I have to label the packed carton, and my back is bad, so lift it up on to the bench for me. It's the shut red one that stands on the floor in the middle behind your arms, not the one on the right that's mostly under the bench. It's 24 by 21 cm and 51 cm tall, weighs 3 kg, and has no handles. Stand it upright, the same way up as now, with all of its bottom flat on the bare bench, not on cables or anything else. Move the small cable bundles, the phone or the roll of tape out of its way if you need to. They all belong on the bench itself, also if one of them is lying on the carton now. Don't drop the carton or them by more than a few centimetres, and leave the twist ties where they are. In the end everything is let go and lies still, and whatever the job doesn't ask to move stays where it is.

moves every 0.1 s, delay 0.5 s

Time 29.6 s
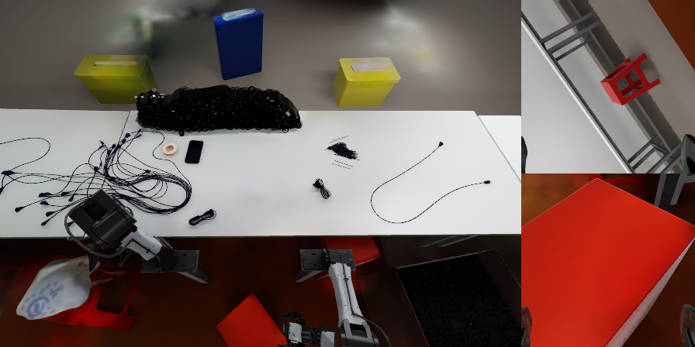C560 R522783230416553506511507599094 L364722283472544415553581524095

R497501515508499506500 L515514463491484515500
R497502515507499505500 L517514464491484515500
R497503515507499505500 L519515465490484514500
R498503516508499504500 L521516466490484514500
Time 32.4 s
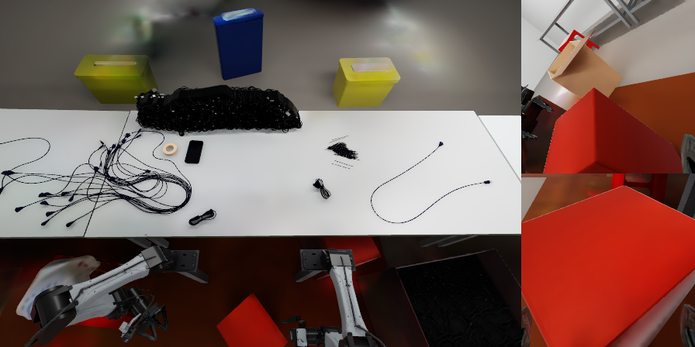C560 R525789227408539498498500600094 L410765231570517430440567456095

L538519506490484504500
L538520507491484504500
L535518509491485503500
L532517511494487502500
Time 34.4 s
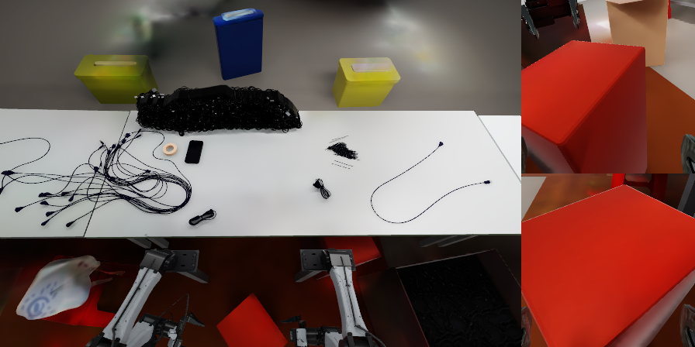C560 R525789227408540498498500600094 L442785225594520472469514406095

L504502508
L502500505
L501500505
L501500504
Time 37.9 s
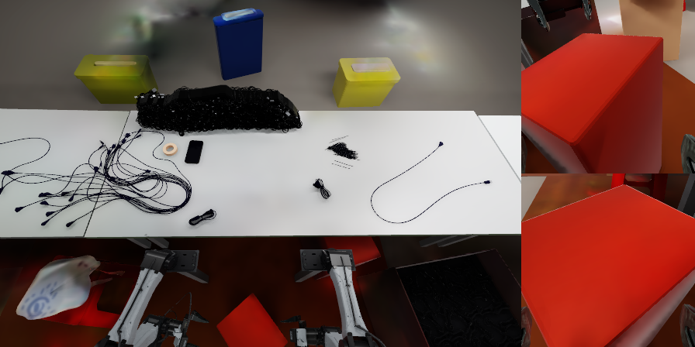C560 R525789227408540498498500600094 L445789228595521478474519405095

L499495495
L499498499
L500500501
hold
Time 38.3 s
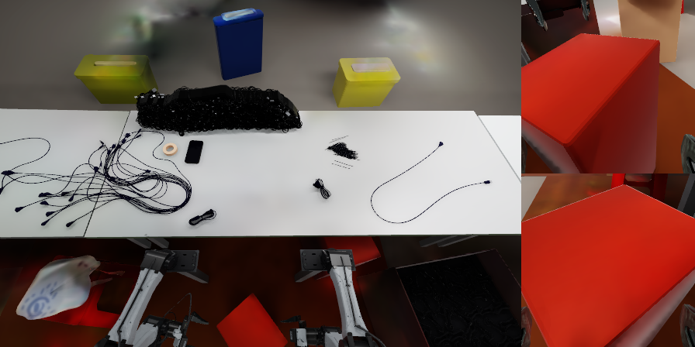C560 R525789227408540498498500600094 L445788227595521478474515405095

R500498496
R499494488499499501500
R499492484498498502500
R499492485498498502500
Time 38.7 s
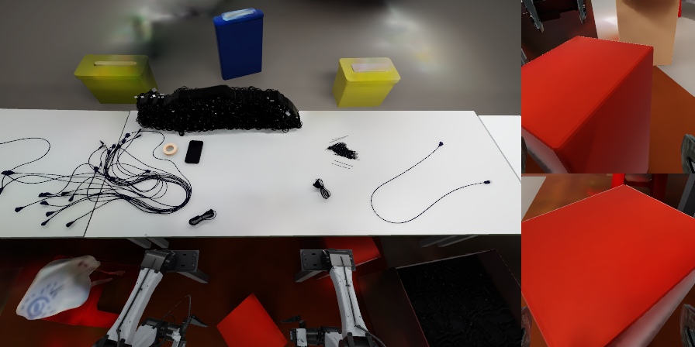C560 R525789227408540498498500600094 L445787225595521477474513404095

R499492486
R499492487497500502500
R499492487496500502500
R499492486495500502500
R499492487496500502500
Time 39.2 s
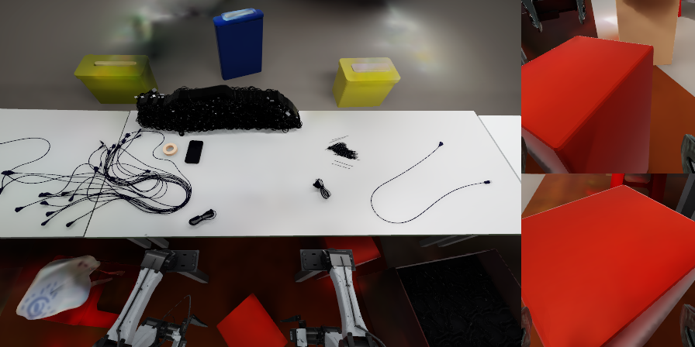C560 R525789227408540499497497600094 L445787225595521477474513404095

R499492489497500502500
R499493491497500501500
R500494493
R500497497
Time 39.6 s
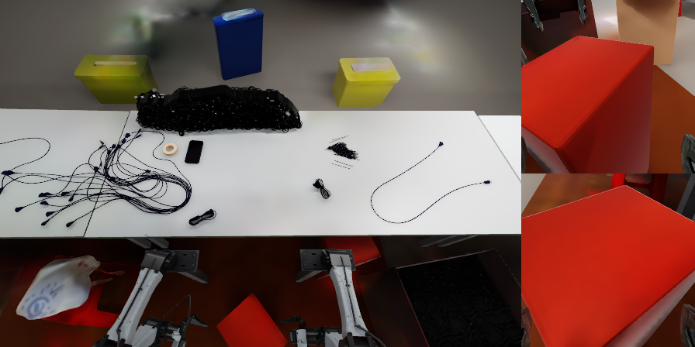C560 R525789227408540499497496600094 L445787225595521477474513404095

hold
hold
hold
R500510500 L500509499
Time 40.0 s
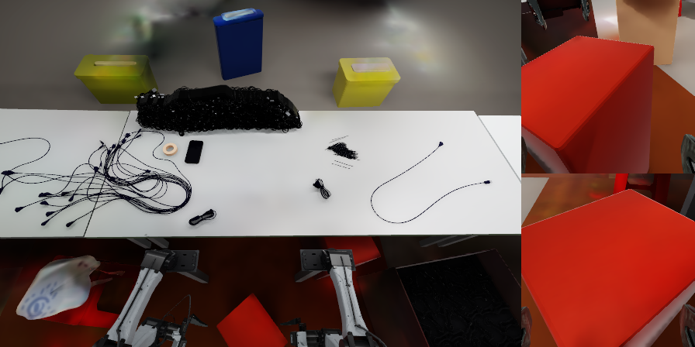C560 R525788224408539498497499600094 L445787225595521477474513404095

R500519499 L500518499
R500534502 L500532501
R501548510504500500500 L501544504
R501547516506500500500 L502543508
R501546515504500500500 L502542508
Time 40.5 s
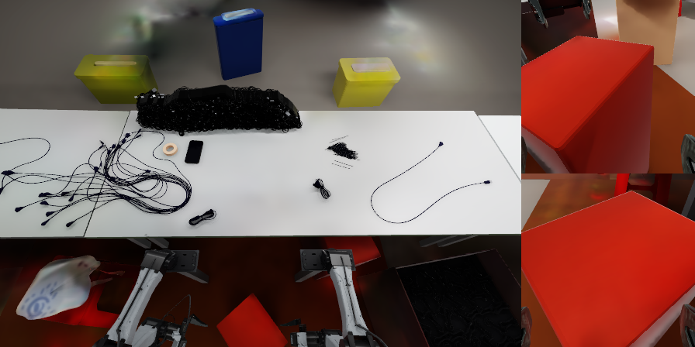C560 R525787224408538497497500600094 L445787225595521477474513404095

R501547511 L501544506
R501538512503500500500 L501534506
R501535515504500499500 L502531509
R501534513503500499500 L502531509
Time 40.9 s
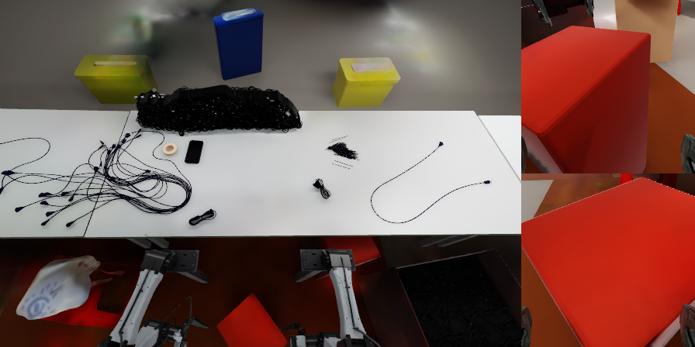C560 R525795220408538496497502600094 L445795224595521477474512404095

R501534514503500499500 L502530509
R501531516504500498500 L503526512
R491522517504500498500 L502517510
R481517518503500498500 L502513510
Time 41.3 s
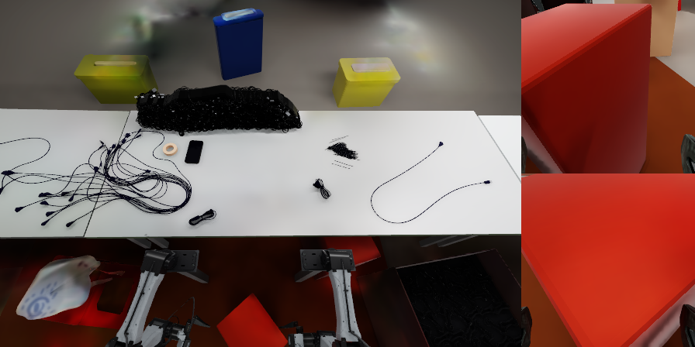C560 R524807221407537497497502600094 L444805223595522477474512404095

R479511523506502500495 L502510509
R477508528509505501495 L502509510
R478505529510507503493 L503509511
R479502528510507506500 L503509511
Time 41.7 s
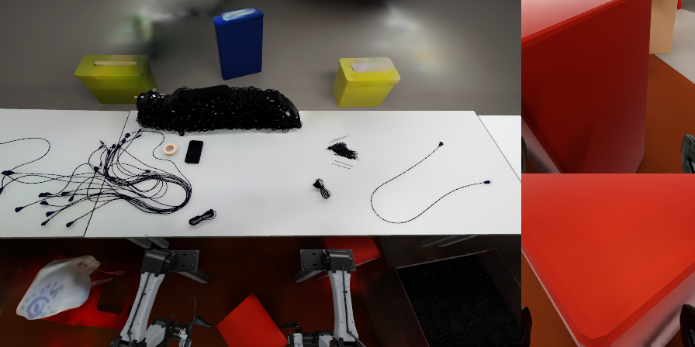C560 R524812220407537497497502600094 L444811223595522477474511404095

R476500519510505508500 L502508510
R472499513511504510500 L501504505
R467498507513504512500 L502501500
R465498504515503512500 L504500499
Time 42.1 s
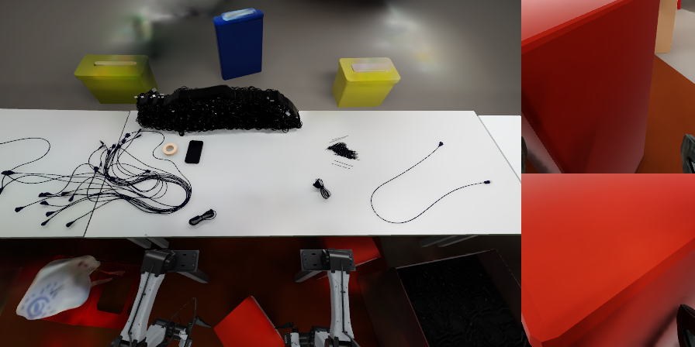C560 R520812220406533496497505600089 L444812223595522477474511404095

R465499504517503512500 L507500501
R467500504519503512500 L509500503503500499500
R474503509520504509500 L512500504506500498500
R480506514521504506500 L516501506508501498500
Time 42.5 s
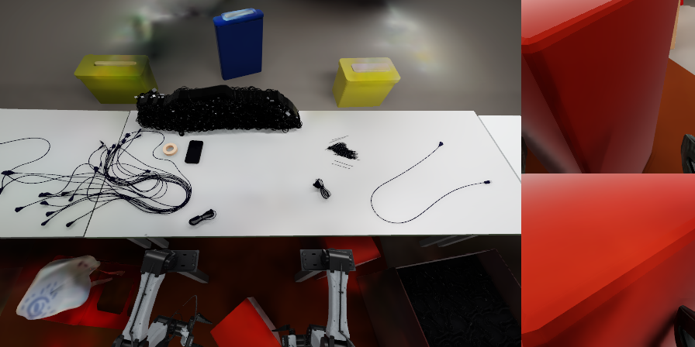C560 R515810217404527495496505600086 L445815226595522477474513404095

R487509518518504503500 L518500508509501493495
R491511521514504501500 L517501511511501488495
R489512526511506500500 L516500512514499489492
R486512529509507499500 L515499510516495491493
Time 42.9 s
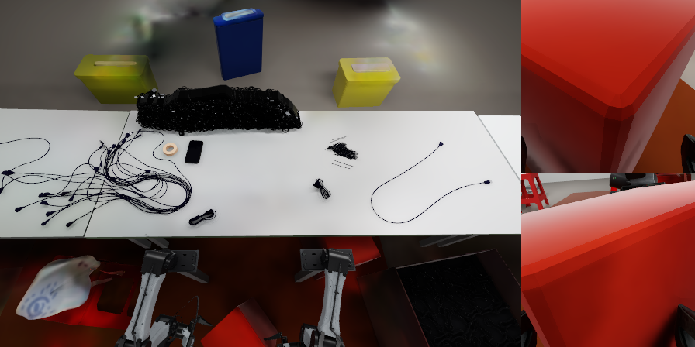C560 R507806210401513494495505600086 L446814223595521476475505403095

R485512528507507499500 L513498508514495494495
R487512525506505499500 L513497508510495495500
R489511522505504499500 L512497507508495496500
R491511520505503499500 L511497507508495497500
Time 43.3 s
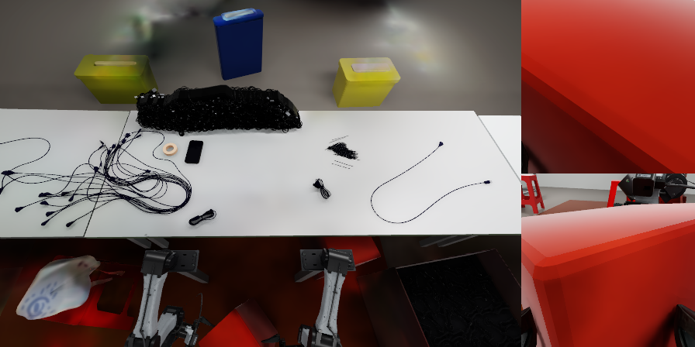C560 R505805209400509496496495600086 L450814223595516473473497404092

R492511517504502499500 L510497506507495497500
R494511515504501499500 L509496505505495497500
R494511514503501499500 L509496504504496498500
R494510513503501499500 L509496504504496498500
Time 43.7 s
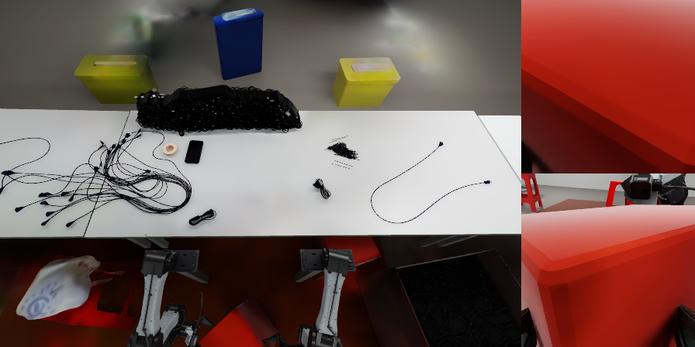C560 R505806210400508497496492600086 L450814223595513473472505404087

R493510513503501499500 L508496504504496498500
R493510513503501499500 L508496503504496498500
R493510513503500499500 L508496503504496498500
R493510513503500499500 L508496503504496498500
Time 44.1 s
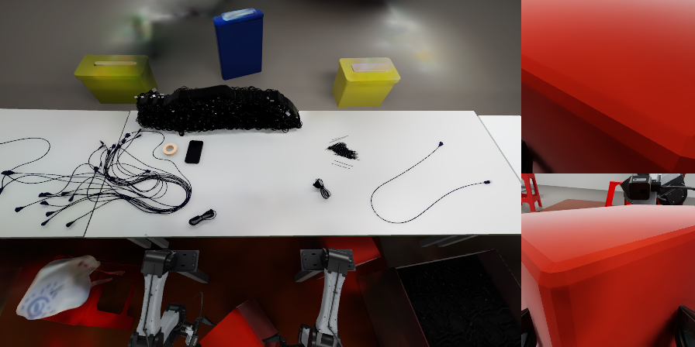C560 R505806210400508497496492600086 L451814224596513474473508404087

R493510513503501498500 L507496502504496498500
R492510512503501498500 L507496502503496498500
R492510512503501498500 L506495501502497498500
R492510512503500498500 L506495501502497498500
R491509512503500498500 L505496501502497498500
R491509511503500498500 L505496501502497498500
R491509511503500498500 L505496501502497498500
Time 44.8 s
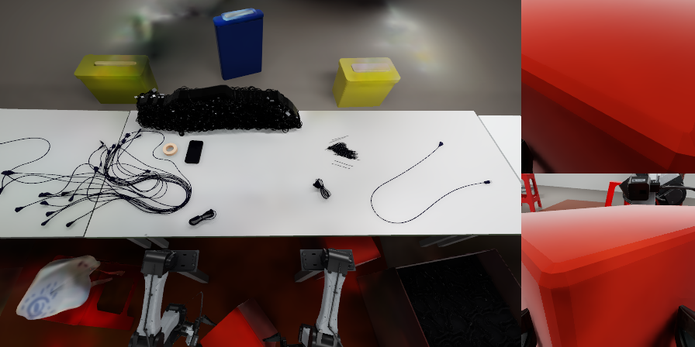C560 R506806210400508497497491600086 L451815224596513475474509404087

R491509511503500498500 L505496502502497498500
R491509511503500498500 L505496502502497498500
R491509511503500498500 L505496502502497498500
R491509511503500498500 L505496502502497498500
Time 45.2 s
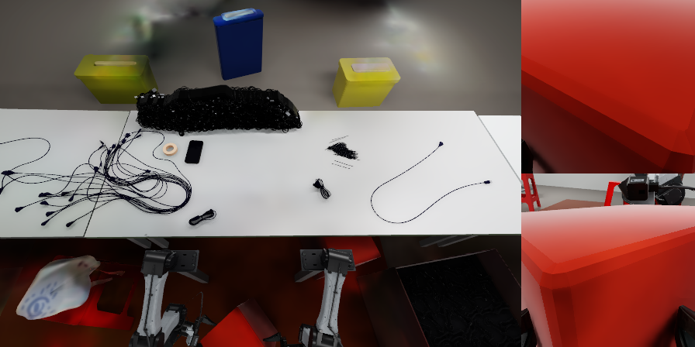C560 R506806210400508498497491600086 L452815224596513475474510404087

R486507525506508500500 L511489499499494498495
R481504539508516501500 L517483496497492498495
R475496544507522503495 L520473495492486495492
R469487549504528505495 L523463494487480492492
R467469541501529506492 L521446498487478490492
R465452534498530507492 L519430502486477489506
R465436535497531507495 L518414502485477489500
R463439532496531507506 L517421497484476488500
R462431530493531508500 L517417497482476488500
